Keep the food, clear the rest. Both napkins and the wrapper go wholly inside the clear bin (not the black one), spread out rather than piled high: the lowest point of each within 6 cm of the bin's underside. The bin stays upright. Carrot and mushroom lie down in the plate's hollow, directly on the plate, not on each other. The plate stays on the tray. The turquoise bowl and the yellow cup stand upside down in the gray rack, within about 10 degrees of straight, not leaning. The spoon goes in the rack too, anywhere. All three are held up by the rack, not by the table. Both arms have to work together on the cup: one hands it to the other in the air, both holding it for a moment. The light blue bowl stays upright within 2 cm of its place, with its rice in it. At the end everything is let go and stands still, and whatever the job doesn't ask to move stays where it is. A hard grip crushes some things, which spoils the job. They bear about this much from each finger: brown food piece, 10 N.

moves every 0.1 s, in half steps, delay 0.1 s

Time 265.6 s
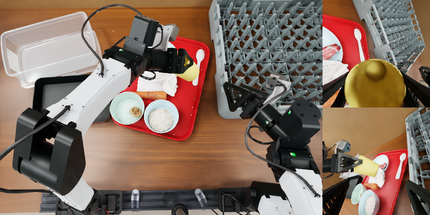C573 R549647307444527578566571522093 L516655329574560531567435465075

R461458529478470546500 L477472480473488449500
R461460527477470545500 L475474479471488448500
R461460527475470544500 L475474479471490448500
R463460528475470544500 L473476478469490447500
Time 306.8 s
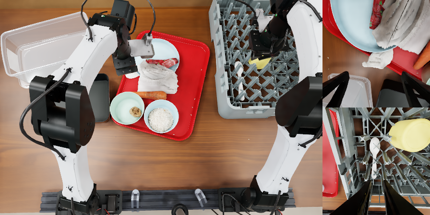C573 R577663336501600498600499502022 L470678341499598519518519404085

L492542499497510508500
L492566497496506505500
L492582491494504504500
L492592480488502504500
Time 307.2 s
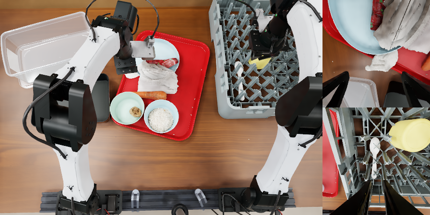C573 R577663336501600498600499502022 L470682343498597523515523404085

L492586480488502504500
L493578483491502503500
L492568485491502503500
L493564483491502503500
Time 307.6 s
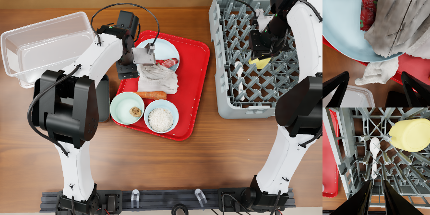C573 R577663336501600498600499502022 L470690343497598522514522404085

L492550485491502503500
L493540483491500503500
L492530485491500503500
L494526487493500502500
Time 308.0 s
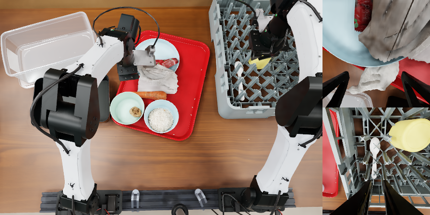C573 R577663336501600498600499502022 L470692343497598521514522403085

L494526487493500502495
L493526489493502502495
L493526489493502502492
L493526489493500502492
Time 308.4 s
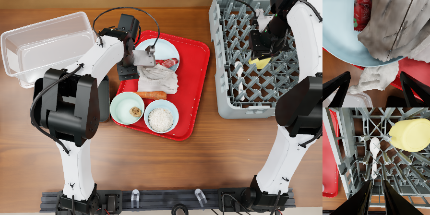C573 R577663336501600498600499502022 L469692343497598521514521403078

L493526489493500502492
L493526489493500502492
L493524489493500502492
L495520490493500502492
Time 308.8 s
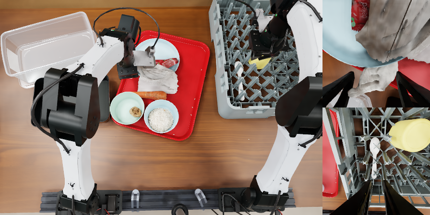C573 R577663336501600498600499502022 L469694342497598520514520403065

L499512491496500501492
L500506494497500501492
L499502496500500500492
L499500497500500500492
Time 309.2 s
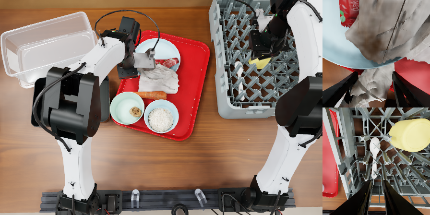C573 R577663336501600498600499502022 L469695341496598518514518403053

L498498499500500500492
L501494504502500501492
L501494504503500499492
L501494504503500499492
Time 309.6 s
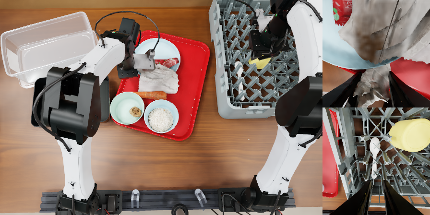C573 R577663336501600498600499502022 L469696341496598517513518402043

L501496504502500501492
L501496503502500501492
L501496504502500501495
L499496504502500501495
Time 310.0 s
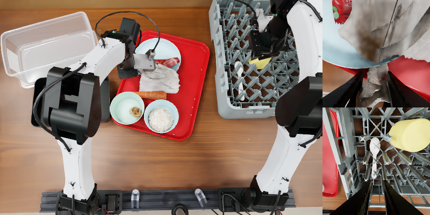C573 R577663336501600498600499502022 L469696340496598517513518402041

L482456515502500501506
L466416527
L470390534
L480384535511500497500
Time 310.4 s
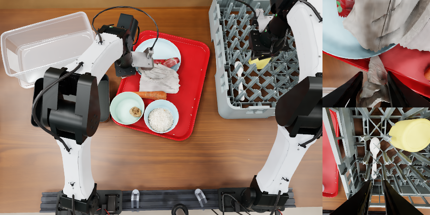C573 R577663336501600498600499502022 L466688342495599515513515402041

L496420520509502497500
L503446516509502497500
L503460511508500496500
L503462509508500496500
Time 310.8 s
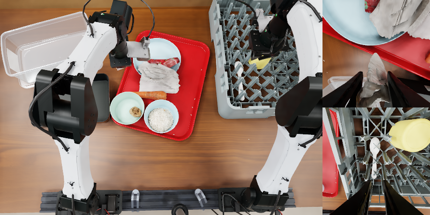C573 R577663336501600498600499502022 L465682343495599515513516402041

L503464511508500496500
L501466509508500496500
L501468509507500498500
L501474504507500498500
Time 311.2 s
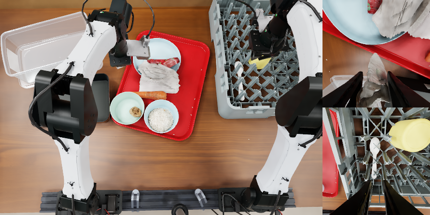C573 R577663336501600498600499502022 L465680344495599516513517402041

L501482504
L500492500
hold
L499508497
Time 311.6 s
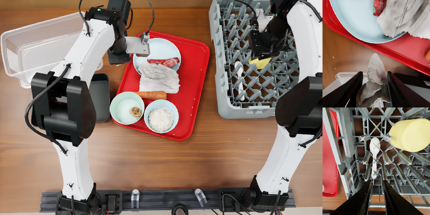C573 R577663336501600498600499502022 L465677345496598519513519403041

L501508498
L501508498
L499506497
L499506497
L501506498
L501506498
L501506498
L501506498
L497462503502488494500
L493416508507476492500
L486376523515464486500
L484354537525456483500
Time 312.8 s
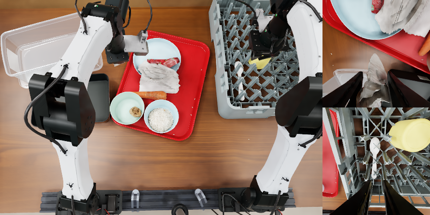C573 R577663336501600498600499502022 L463667345496598519523520405041

L464378539523452482500
L449406540523450482500
L432452539518452483500
L425488534514456484500
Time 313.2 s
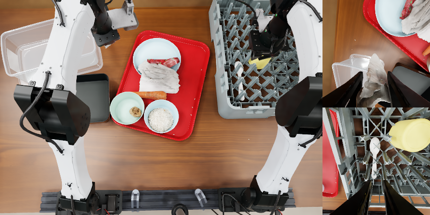C573 R577663336501600498600499502022 L453652351498595531546528416041

L435502531511464485500
L437512525507468485500
L435516523507468485500
L439520524507470485500
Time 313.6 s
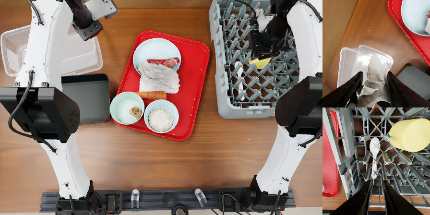C573 R577663336501600498600499502022 L442652356498593538560531426041

L435526523505468485500
L433528524505468485500
L439532524503470484500
L436544527501468484500
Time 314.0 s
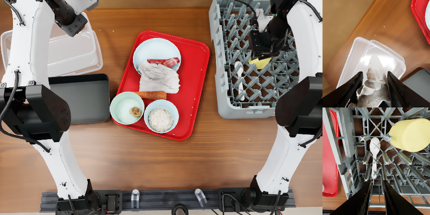C573 R577663336501600498600499502022 L430651360496590544572533439041

L434552533503468484500
L437548536505470485500
L453562528500476487500
L469578523496480488500
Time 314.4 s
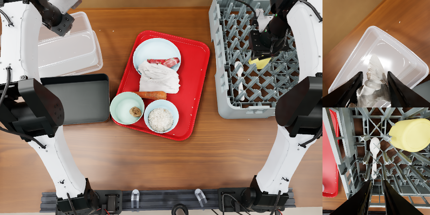C573 R577663336501600498600499502022 L418657363495589545582530451041

L480594521491486489500
L492612510485490489500
L497622503480492489500
L503628499480494491500
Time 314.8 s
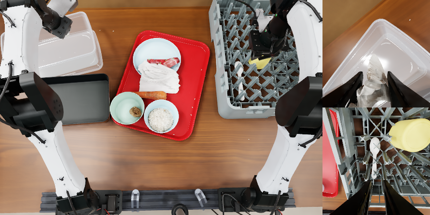C573 R577663336501600498600499502022 L415668366495590543585526455041

L505600497484496492500
L504598495485496495500
L503598497487496496500
L504584495487498496500
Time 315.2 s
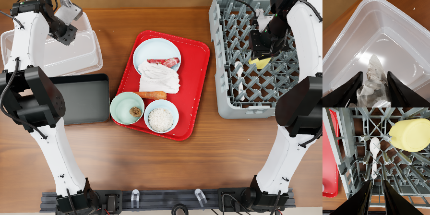C573 R577663336501600498600499502022 L415678367496592540586523454041

L505572491485498495500
L504550493489496496522
L504538495493496496522
L504534495493498496512
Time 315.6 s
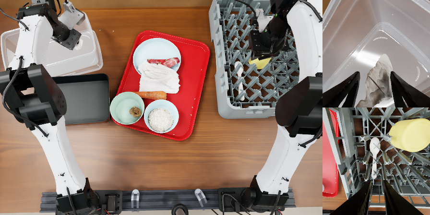C573 R577663336501600498600499502022 L416683366497593537586521454062

L504534495493498496500
L503532497494498498500
L501522496
L499468508502498501500
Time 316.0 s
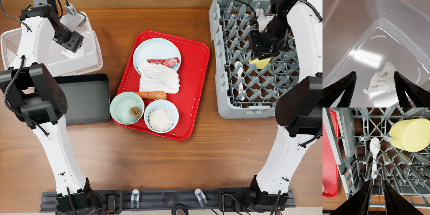C573 R577663336501600498600499502022 L416687365498594534587519454062

L497420520508498501500
L495394528518500504500
L495388528525500506500
L500394513523500506500
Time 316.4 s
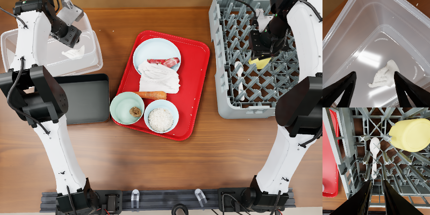C573 R577663336501600498600499502022 L416680367498594535587519455062

L501374511527502507500
L499378508525502506500
L500400506521502505500
L501432504516502503500
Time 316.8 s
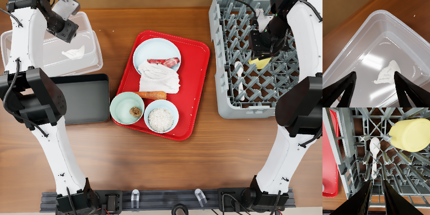C573 R577663336501600498600499502022 L415670368496591542587524456062

L501450503511502504500
L503450499509502503500
L502448501509502503500
L501450503509502503500
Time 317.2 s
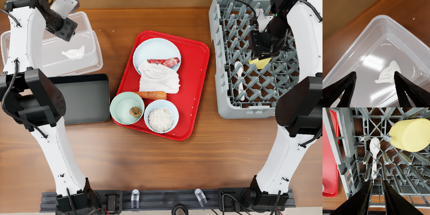C573 R577663336501600498600499502022 L415669368496590543587525457062

L501462503508502503500
L502480501
L502494501
hold
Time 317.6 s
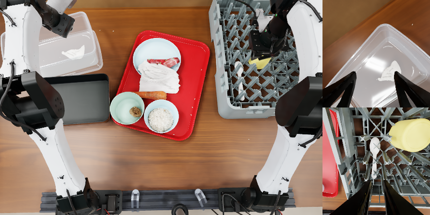C573 R577663336501600498600499502022 L415664368495588546587527458062

L502504501
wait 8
L524504485494496494495
L551504468487494487495
L572502455481490481492
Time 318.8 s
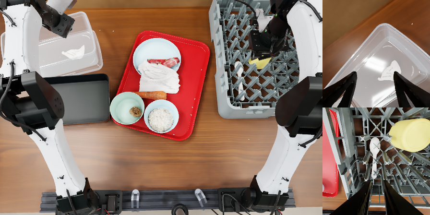C573 R577663336501600498600499502022 L417665366496590543587524457058

L566490465488492485493
L568484468491490484500
L568488460487488483500
L575492451482486479500
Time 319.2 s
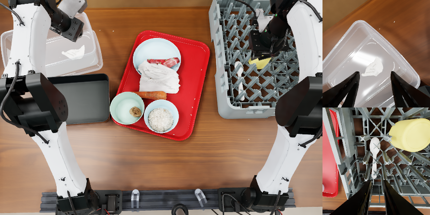C573 R577663336501600498600499502022 L429665359503594534590512458052

L563494464487488483500
L565494465487488481500
L567494457484486480500
L578494450480486478500
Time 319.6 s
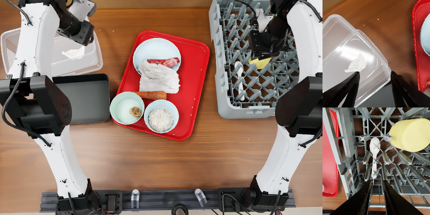C573 R577663336501600498600499502022 L438665354509596527592503460052

L565492465487488483500
L567496463487488483500
L568500455483486482500
L578502448477486480500
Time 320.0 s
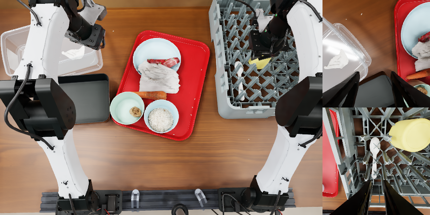C573 R577663336501600498600499502022 L448665348516597520593492464052

L564500460483488482500
L563506462483488482500
L565514458481486481500
L575520451478486478500
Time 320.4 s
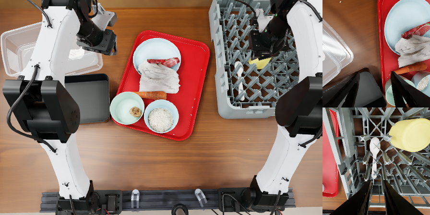C573 R577663336501600498600499502022 L458666341523597511593481469052

L563514462483488482500
L560518465485486482500
L560526465483486482500
L566532459479486480500
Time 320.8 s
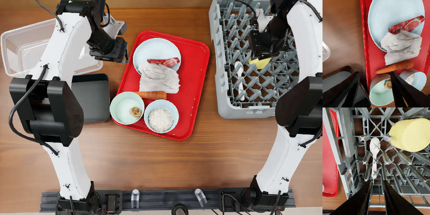C573 R577663336501600498600499502022 L468671335531595504592471476052

L558526467482488484500
L550524470484490484500
L542520476486490485500
L537520477487490487500
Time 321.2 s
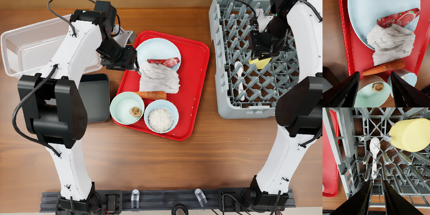C573 R577663336501600498600499502022 L476677330539592497590461482051

L534516480489492490500
L530514480491494491500
L525510483492494493500
L522510484492494493500
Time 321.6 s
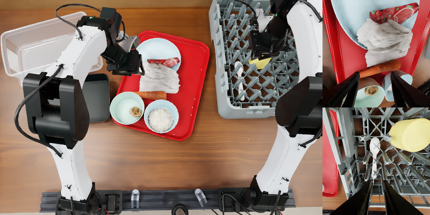C573 R577663336501600498600499502022 L480680328542590495589457486051

L522506486492494493500
L521506488492496493500
L519508487493496496500
L516508489493496496500
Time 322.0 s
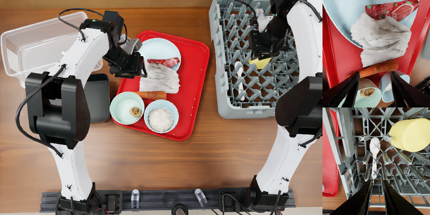C573 R577663336501600498600499502022 L482681327545589494588455488051

L513508487492496497500
L509504492
L506504494
L506504494
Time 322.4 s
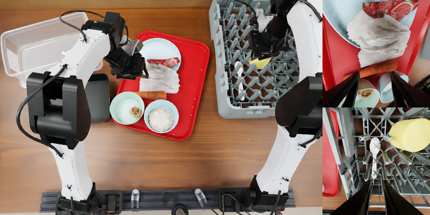C573 R577663336501600498600499502022 L483681327546589493588454489051

L506504494
L506504494
L504504495
L501504496
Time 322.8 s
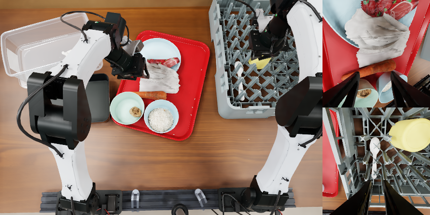C573 R577663336501600498600499502022 L483681326546588493588453490051

hold
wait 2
L500526494
L501550485500502500500
L501558485
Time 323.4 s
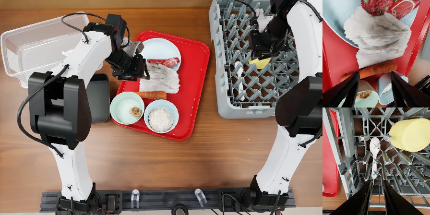C573 R577663336501600498600499502022 L483685325546588493588453490051

L501552490
L501546498
L499552496
L498552493
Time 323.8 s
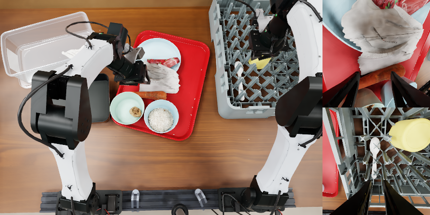C573 R577663336501600498600499502022 L484690325547588495588453489051

L499554491493502502500
L498542493493502502500
L499530496
L499520497
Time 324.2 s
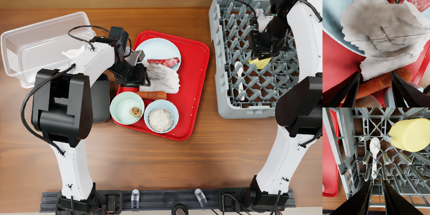C573 R577663336501600498600499502022 L484694324546588494588453489051

L500516500
L500518500496500501495
L502520501497500501495
L502522501496500501492
L503526499496502501492
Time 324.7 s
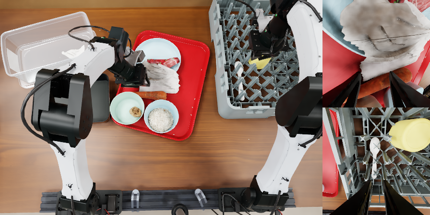C573 R577663336501600498600499502022 L484694324546588494588453489044

L501528498496502501492
L501528498496500501492
L498528499496500501492
L494530498496500501492
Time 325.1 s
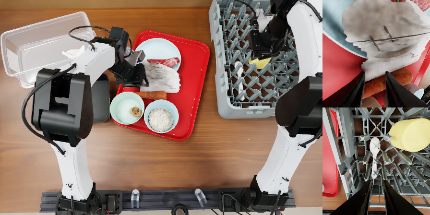C573 R577663336501600498600499502022 L484694325547588495588453489031

L491532497495502503492
L489532496495502503492
L489530496495500503492
L491528497495502503492
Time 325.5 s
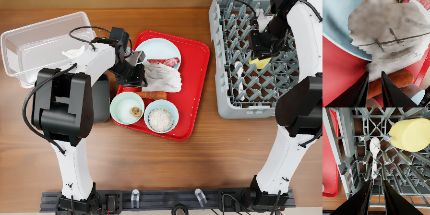C573 R577663336501600498600499502022 L484695325547588494588453489019

L493528496495502503492
L493526496496502501493
L495486503496502501495
L497440508497502501495
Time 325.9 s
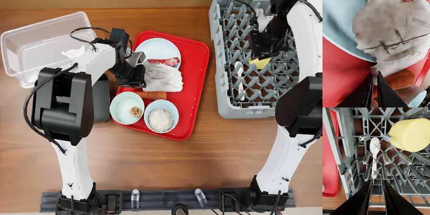C573 R577663336501600498600499502022 L484696324546588492588453490009

L499400516502500501495
L499376527509500499495
L501360528513500498506
L501346528518500497500
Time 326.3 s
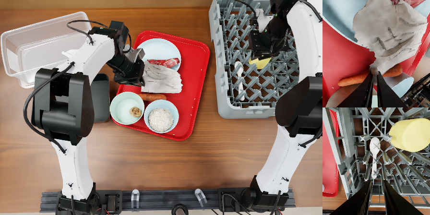C573 R577663336501600498600499502022 L483684323545588485588454494009

L501378528520500498500
L503418524520500498500
L499452515515500499500
L499466510511500499500
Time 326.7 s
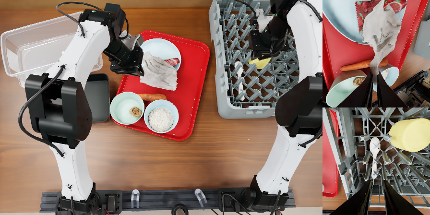C573 R577663336501600498600499502022 L484673325546588489588453492009

L497466509511500499500
L497466509511500499500
L499466510511500499500
L499470508509500499500
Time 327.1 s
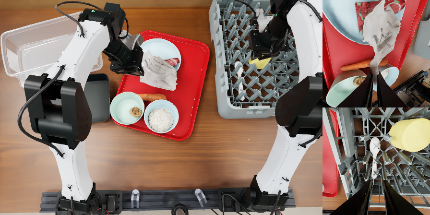C573 R577663336501600498600499502022 L484671326546588491588453491009

L498482506
L499496502
hold
L498504499
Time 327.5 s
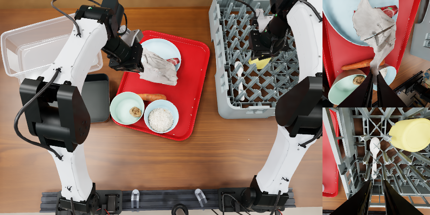C573 R577663336501600498600499502022 L484668327547588493588453490009

L500504500
L500504500
L500504500
hold
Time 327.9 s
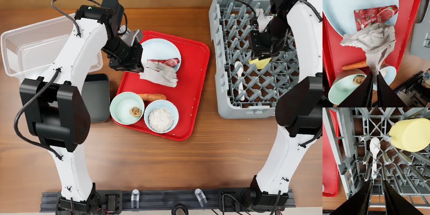C573 R577663336501600498600499502022 L484668326547588493588453490009

hold
hold
hold
hold
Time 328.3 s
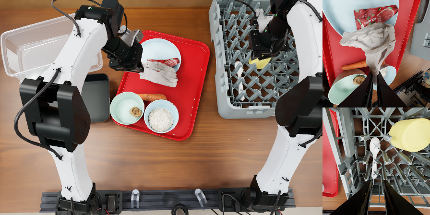C573 R577663336501600498600499502022 L484668326547588493588453490009

hold
L497456501513502506500
L495408503525502513500
L491366508540502518500
L492338510549502518500
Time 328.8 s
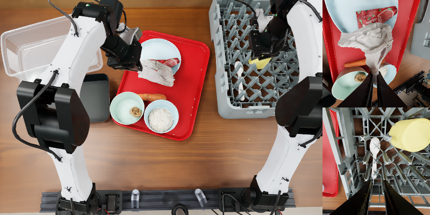C573 R577663336501600498600499502022 L483660327543590499589458486009

L485338508549502523500
L476354509546500526500
L443384519542500531500
L415404526539502534500
